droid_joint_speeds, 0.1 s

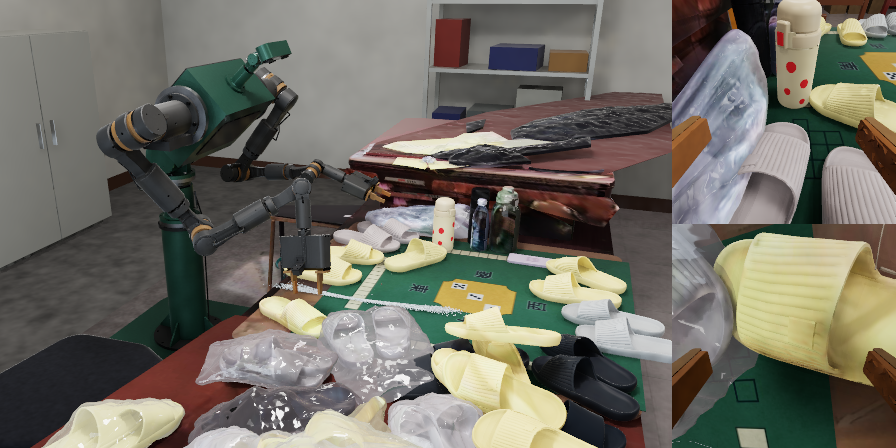R joints 162 -115 60 82 -28 -117 -54, 401 -252 99, 16 -28 -95, -97 15 -21, 72. L joints -100 -93 106 -133 31 30 -21, 422 430 162, 94 1 -34, 1 -100 0, 72. Camera 1007 -1675 853, -32 88 -34, 94 35 0

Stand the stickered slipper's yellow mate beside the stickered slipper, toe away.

[0.12, 0.01, 0.12, -0.06, 0.03, -0.13, 0.47, 0.00, 0.00, 0.00, 0.00, 0.00, 0.00, 0.00, 0.00, 0.00]
